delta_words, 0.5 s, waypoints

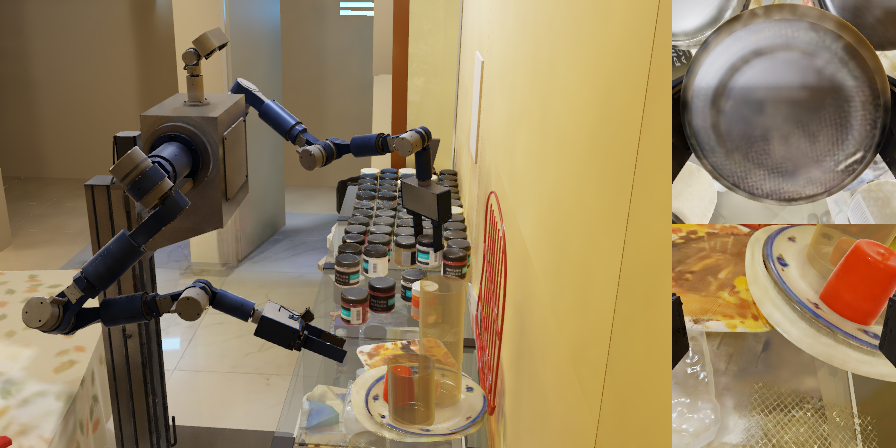R 5 755 1322, 92 38 -10, 1 -27 -96, 86. L 252 735 1864, 11 99 7, 56 0 -83, 68. Camera 836, 0 34 94, 100 0 0

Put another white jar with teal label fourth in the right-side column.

R right 0 tipaway 0 L down 38 tipaway 0 close 15
